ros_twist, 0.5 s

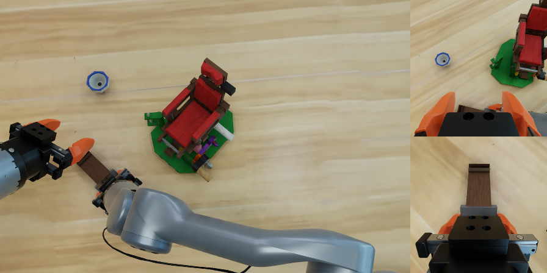R 281 186 13, 37 36 -86, 70 -72 0, 52. L 323 193 230, 55 -36 -76, -55 -83 -1, 56. Camera 138 1 756, 30 -2 -95, -8 -100 0

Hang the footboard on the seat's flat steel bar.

right_twist: {linear: {x: -0.001, y: -0.004, z: 0.044}, angular: {x: 0.07, y: -0.01, z: -0.07}}
right_gripper: {position: 0.038}
left_twist: {linear: {x: 0.000, y: 0.000, z: 0.000}, angular: {x: 0.00, y: 0.00, z: 0.00}}
left_gripper: {position: 0.056}
